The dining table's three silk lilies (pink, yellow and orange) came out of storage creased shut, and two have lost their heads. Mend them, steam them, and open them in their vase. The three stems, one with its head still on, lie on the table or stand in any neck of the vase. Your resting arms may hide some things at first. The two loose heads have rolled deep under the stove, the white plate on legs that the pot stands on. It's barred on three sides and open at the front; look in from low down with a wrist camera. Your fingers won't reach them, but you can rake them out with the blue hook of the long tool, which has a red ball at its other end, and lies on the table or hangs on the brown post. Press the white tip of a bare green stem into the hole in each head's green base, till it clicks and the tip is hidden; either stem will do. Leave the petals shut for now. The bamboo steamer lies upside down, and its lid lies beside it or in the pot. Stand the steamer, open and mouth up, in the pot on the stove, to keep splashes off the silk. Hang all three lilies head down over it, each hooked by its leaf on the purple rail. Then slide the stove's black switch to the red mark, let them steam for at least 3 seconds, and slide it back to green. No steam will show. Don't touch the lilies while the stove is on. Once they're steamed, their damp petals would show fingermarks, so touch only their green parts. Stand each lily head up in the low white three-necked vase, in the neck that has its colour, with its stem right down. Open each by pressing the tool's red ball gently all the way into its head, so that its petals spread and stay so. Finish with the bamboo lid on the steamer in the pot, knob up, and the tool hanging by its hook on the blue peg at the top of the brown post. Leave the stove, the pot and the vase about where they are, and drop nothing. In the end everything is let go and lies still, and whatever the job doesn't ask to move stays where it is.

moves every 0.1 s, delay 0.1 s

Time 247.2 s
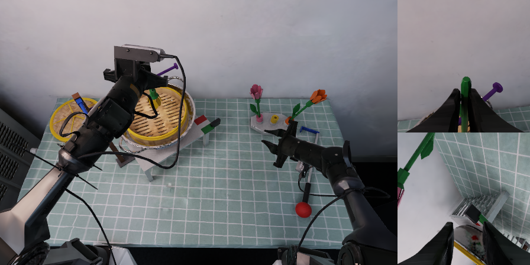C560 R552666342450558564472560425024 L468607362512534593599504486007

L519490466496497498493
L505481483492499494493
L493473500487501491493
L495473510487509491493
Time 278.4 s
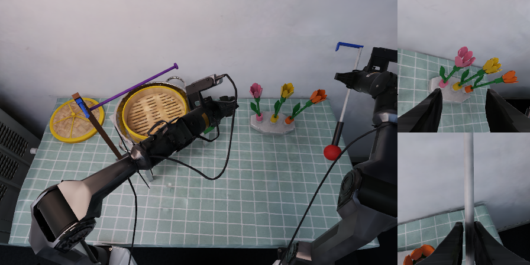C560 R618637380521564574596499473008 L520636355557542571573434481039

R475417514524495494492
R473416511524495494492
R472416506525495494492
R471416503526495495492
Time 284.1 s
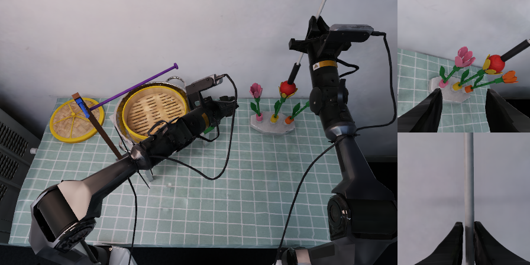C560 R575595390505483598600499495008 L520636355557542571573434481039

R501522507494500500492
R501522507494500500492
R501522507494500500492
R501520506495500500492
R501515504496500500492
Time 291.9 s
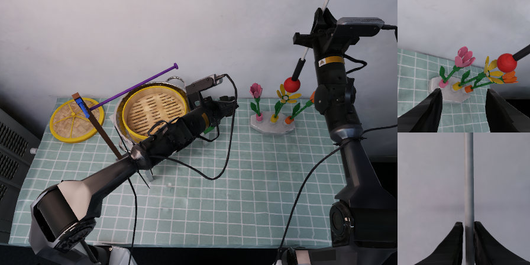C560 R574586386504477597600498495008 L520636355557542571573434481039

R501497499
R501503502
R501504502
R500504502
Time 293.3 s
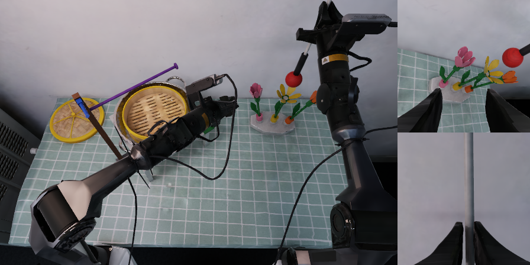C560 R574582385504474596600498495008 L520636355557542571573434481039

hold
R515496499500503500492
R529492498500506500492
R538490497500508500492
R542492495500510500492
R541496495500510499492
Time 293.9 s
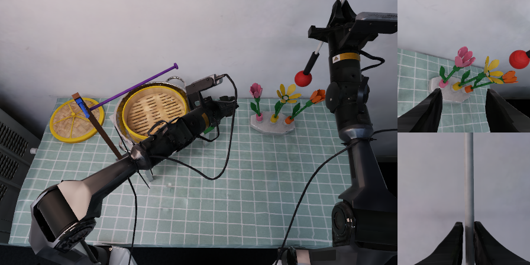C560 R583581384511474596599499488008 L520636355557542571573434481039

R539500495500509499492
R527500496500506499492
R522502497500505499492
R518505497500504499492
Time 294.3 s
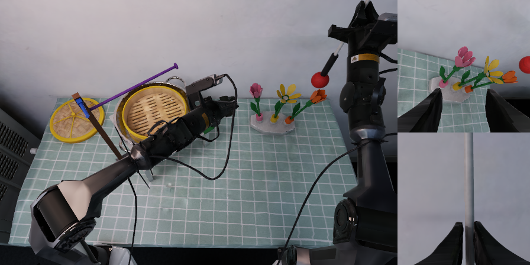C560 R596581382520474594598499479008 L520636355557542571573434481039

R517506497500504499492
R515506498500504499492
R512504498501503499492
R510502498
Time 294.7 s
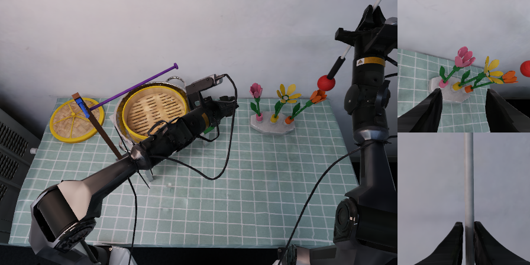C560 R601583381524474594597499475008 L520636355557542571573434481039

R510502498501502499492
R509502498500502500492
R508502498500503499492
R507502498
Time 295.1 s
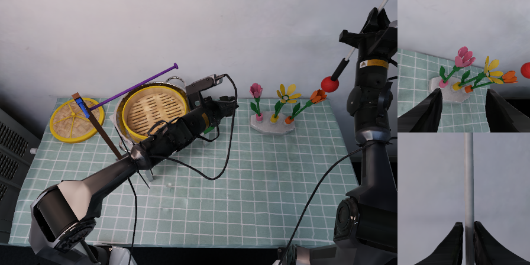C560 R604584381526474593596499473008 L520636355557542571573434481039

R505501498
R503500499
R501498499
R500498499
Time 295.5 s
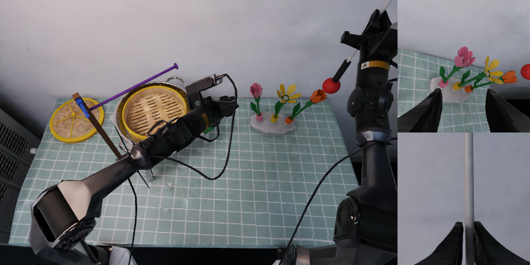C560 R606585380528474593596499471008 L520636355557542571573434481039

R500498499
hold
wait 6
R500505503499500501492
R499510506498499501492
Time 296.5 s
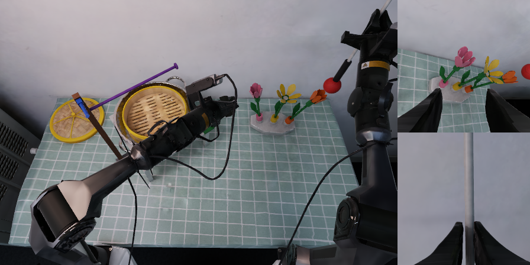C560 R606585380528474592596498471008 L520636355557542571573434481039

R497515509497499501492
R496520511496498502492
R494522512496498502492
R492522513496497502492
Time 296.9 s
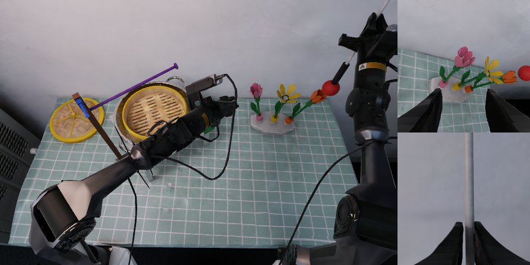C560 R606589382528477593596498471008 L520636355557542571573434481039

R491521512496497502492
R491521512495497503492
R491522512495497503492
R491523512495497502492
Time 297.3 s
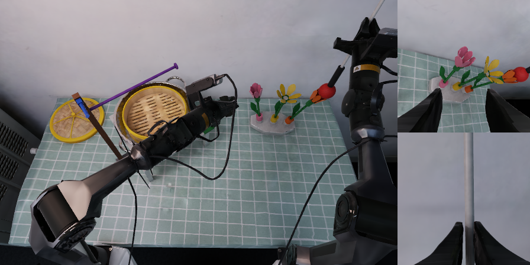C560 R605593385527479594596497472008 L520636355557542571573434481039

R491523511495498502492
R492520510495498503492
R492516509496498503492
R493516508496498503492
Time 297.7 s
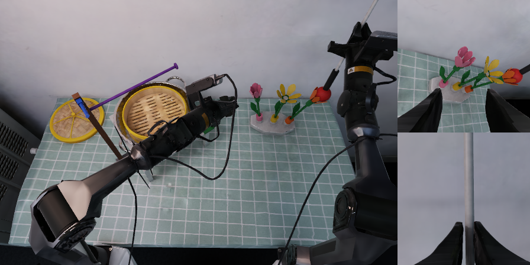C560 R604598387526482595596497473008 L520636355557542571573434481039

R493517508496498503492
R493518509496497503492
R493518508496498503492
R494516507496498503492
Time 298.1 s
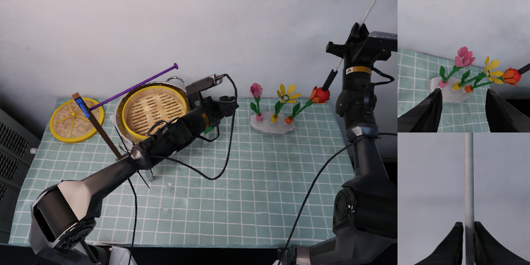C560 R604599388526483595596496473008 L520636355557542571573434481039

R494515506496498503492
R494514506496498503492
R494515506496498503492
R494515506496498503492
R495514506496498503492
R496513505497499503492
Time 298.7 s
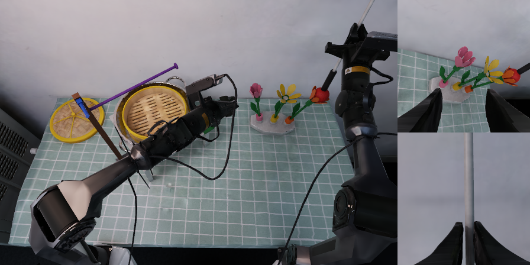C560 R603599388525483595596496474008 L520636355557542571573434481039

R498512504497499503492
R499511504497499503492
R500510503497500503492
R501510502497500503492
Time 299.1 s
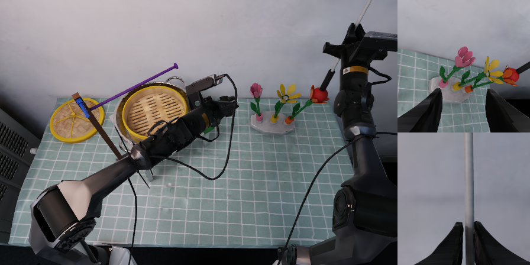C560 R602600388524483596597496475008 L520636355557542571573434481039

R500509502497500502492
R500508502
R500507502
R500507502
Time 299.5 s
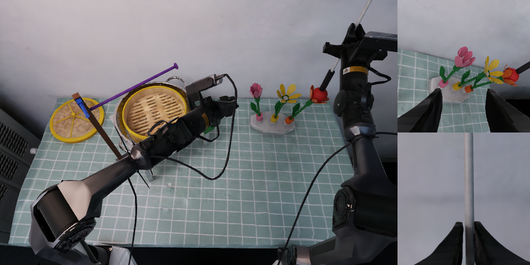C560 R602600388524484596597496475008 L520636355557542571573434481039

R500506502
R500506502
R500505502
R500505501
R500505501
R500505501
R500504501
R500504501
R500504501
R500505501
R500504501
R500504501
R496504501499499501492
R493503501
R490503501499498500492
R488503501499497501492
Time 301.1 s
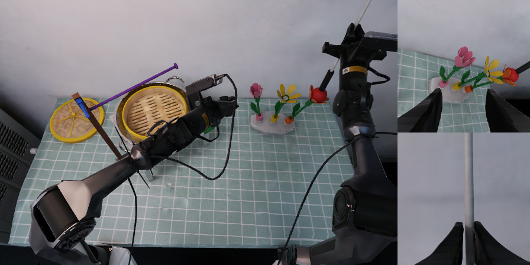C560 R601600389524484596597496475008 L520636355557542571573434481039

R493504496
R498505492499499502492
R505507492498501502492
R511508494498502502492
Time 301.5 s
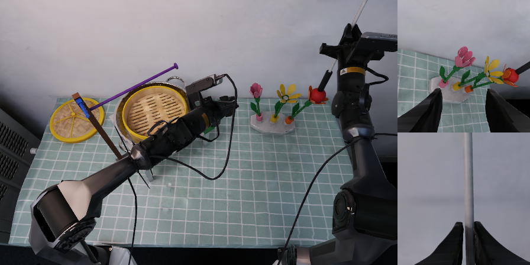C560 R599600387522484596597495477008 L520636355557542571573434481039

R516509498498503502492
R519510501498504502492
R516509505498503501492
R514508510498503500492
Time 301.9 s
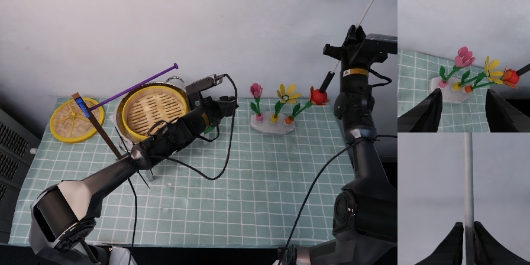C560 R602600387525484596597498475008 L520636355557542571573434481039

R509507512499501499492
R505506513
R499504510499499499492
R494503509499498498492
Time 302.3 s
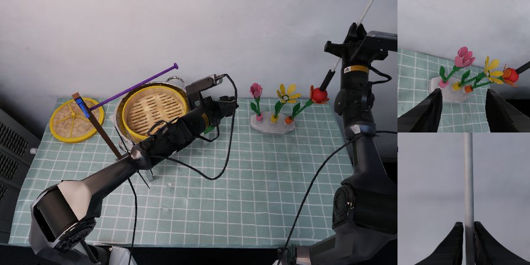C560 R604600390525484595597499474008 L520636355557542571573434481039

R489502504
R486501501500497499492
R487502496
R490502493
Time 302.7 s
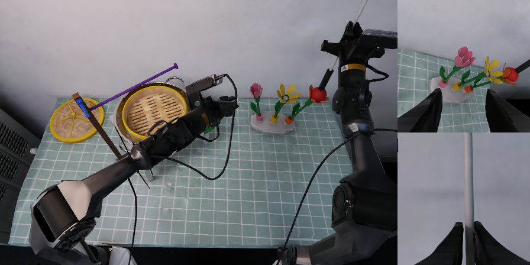C560 R601600391523484596597496476008 L520636355557542571573434481039

R492502493
R499504496499500502492
R503504498
R504504499
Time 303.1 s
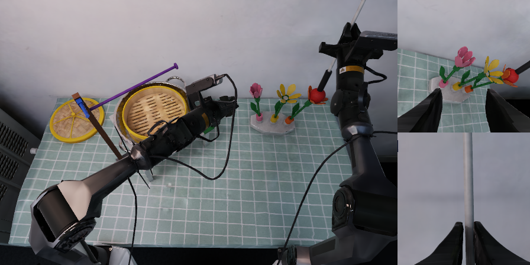C560 R599600389522483596597495476008 L520636355557542571573434481039

R507505499499501502492
R510505499
R510505499
R508505499
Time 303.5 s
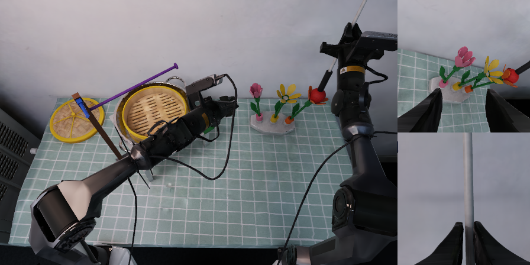C560 R600600389523483596597496476008 L520636355557542571573434481039

R505505500
R504505500
R504504500
R504505500
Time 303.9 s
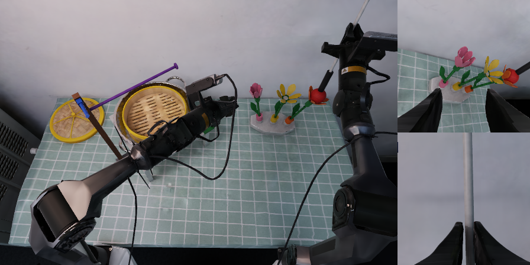C560 R601600389523483596597497476008 L520636355557542571573434481039

R504504500
R503504500
R503504500
R503504500
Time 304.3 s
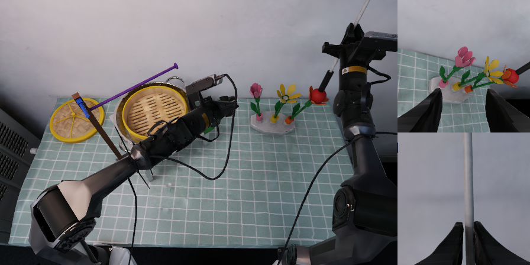C560 R601600389523483596597498476008 L520636355557542571573434481039

R502504500
R502504500
R502504500
R502504500
R502504500
R501504500
R501504500
R501504500
R501504500
R501504500
R503495496500502499492
R506486491502502499492
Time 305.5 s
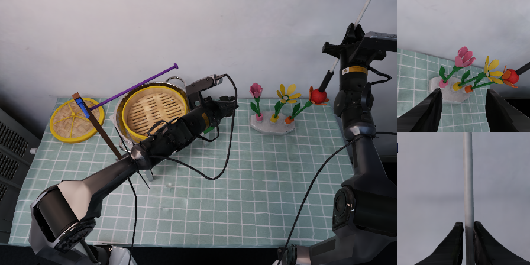C560 R602600389524483596597498476008 L520636355557542571573434481039

R508475486505503498492
R510463481507503497492
R511450474511504495492
R511436468514505494492
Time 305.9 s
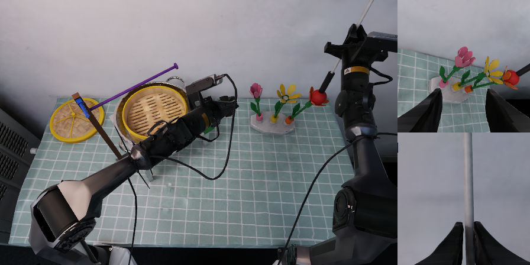C560 R603600388525485596597500475008 L520636355557542571573434481039

R509439471514505493492
R506441474514504491492
R503442476514503490492
R501442477514503489492
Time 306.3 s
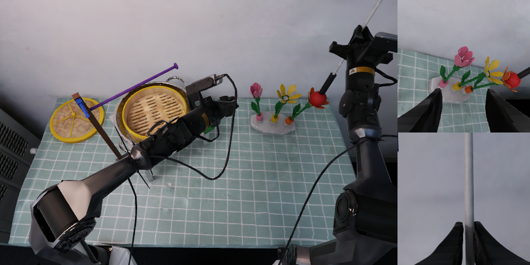C560 R605600386527487595596504473008 L520636355557542571573434481039

R501442477514503489492
R500442477514503489492
R500448479513503489492
R500461485510502491492
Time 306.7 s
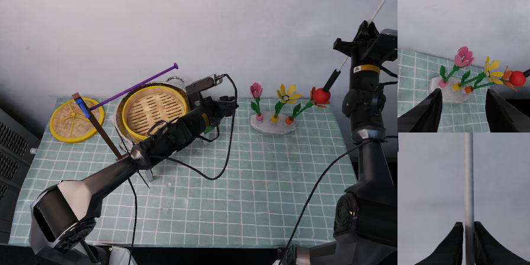C560 R606593383528482594596503472008 L520636355557542571573434481039

R500478492507501495492
R500492497503501498492
hold
hold
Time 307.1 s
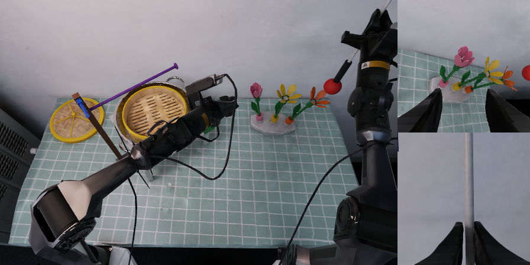C560 R606585380528473592596498471008 L520636355557542571573434481039

hold
R499502501
R499502501
R499501501
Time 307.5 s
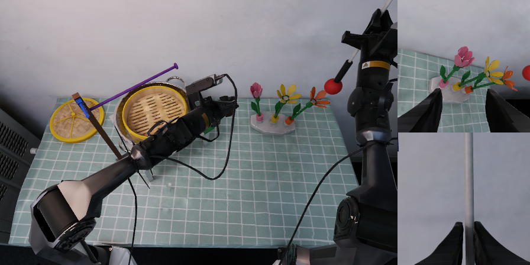C560 R606585380528473592595498470008 L520636355557542571573434481039

R499502501
R499501501
R499502501
hold
R482490504502495499492
R464478506505491499492
R449469506507488499492
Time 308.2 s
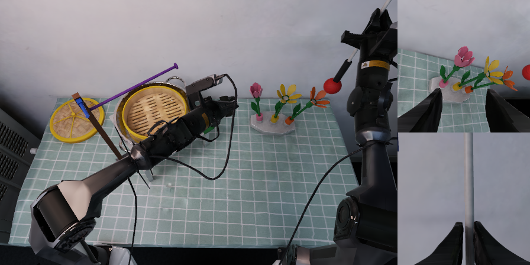C560 R604584381526472592596498472008 L520636355557542571573434481039

R444466505508487499492
R450472504507489499492
R456478503505490500492
R462482503504491500492
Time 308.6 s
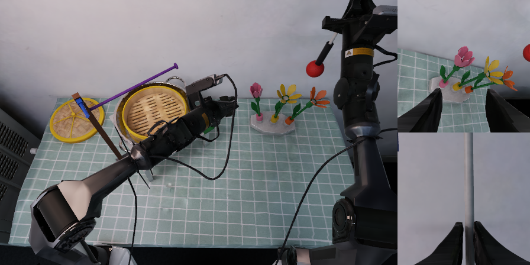C560 R586572382513463592599498486008 L520636355557542571573434481039

R462487502503491500492
R460491503502491500492
R461494503501491500492
R459500504500490500492
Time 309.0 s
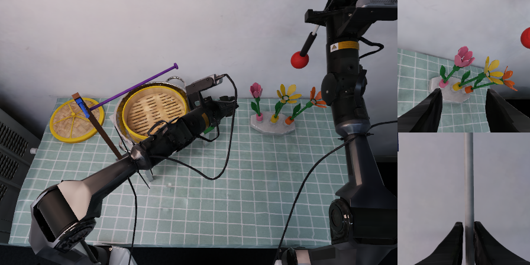C560 R572567382503459591600498496008 L520636355557542571573434481039

R458506505498490500492
R460510506497491500492
R462518508495492500492
R466524509493492500492
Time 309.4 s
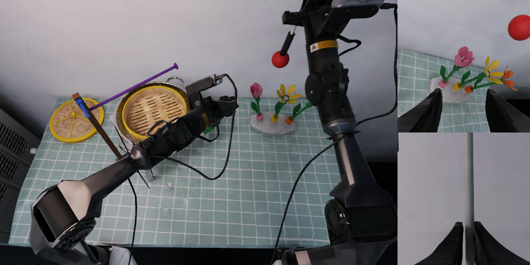C560 R557568383492460591600498508008 L520636355557542571573434481039

R470528510492493500492
R479525510493495500492
R484525509493497499492
R487525508493497499492
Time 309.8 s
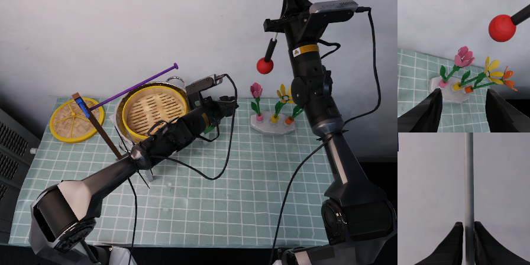C560 R549574385487464592599499514008 L520636355557542571573434481039

R488524507494497499492
R489522507494498499492
R490519506495498499492
R492516505495498500492
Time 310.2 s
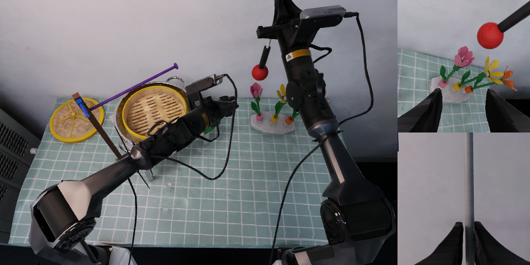C560 R546579386484468593599498516008 L520636355557542571573434481039

R493515505496498500492
R493515505496499500492
R493515506496499500492
R493514505496499499492
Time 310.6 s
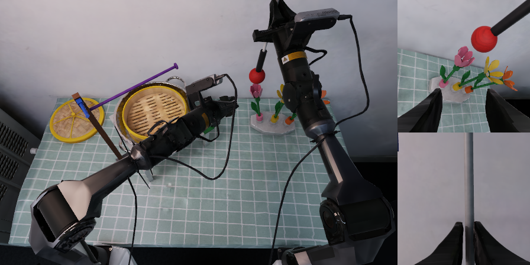C560 R544582386483470594598499518008 L520636355557542571573434481039

R496511504497499499492
R498509504
R499508504
R499507503
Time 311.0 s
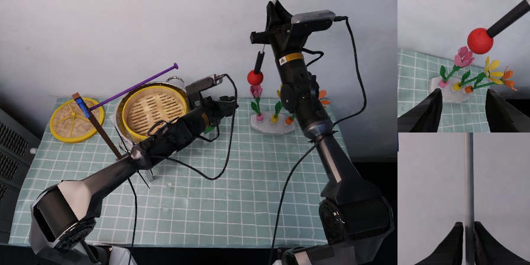C560 R543583387482471594598498518008 L520636355557542571573434481039

R498507503
R498507504
R499506503
R500505502
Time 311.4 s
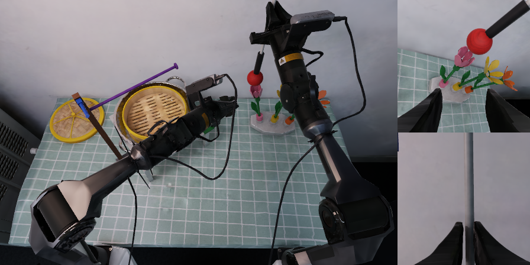C560 R543584387482472594598498518008 L520636355557542571573434481039

R500503501
hold
hold
hold
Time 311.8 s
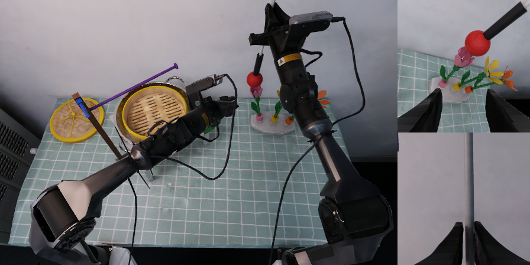C560 R542585387481473594598498519008 L520636355557542571573434481039

hold
R501505503498500500492
R501511506497501500492
R502516508496501500492
R503519510496501500492
R505520511496501499492
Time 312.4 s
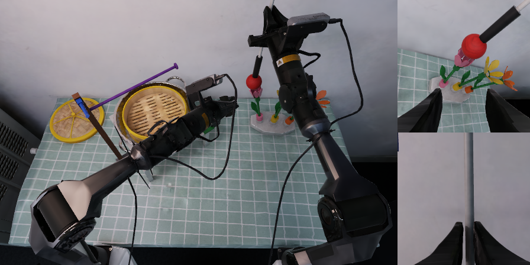C560 R542588389482476595598499519008 L520636355557542571573434481039

R507519511496502500492
R508518510496502500492
R509519511496503499492
R509520511496503499492
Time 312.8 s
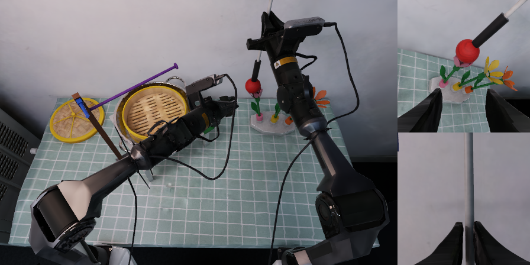C560 R543593391482479596598499518008 L520636355557542571573434481039

R509520511496503499492
R508513507497502499492
R508510506
R508510506
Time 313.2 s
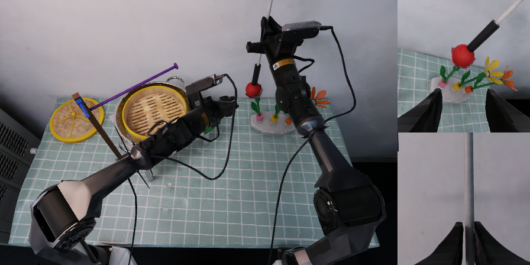C560 R544598394483483597599500517008 L520636355557542571573434481039

R507512507498502499492
R507513507498502498492
R508513507498502498492
R508513507497502498492
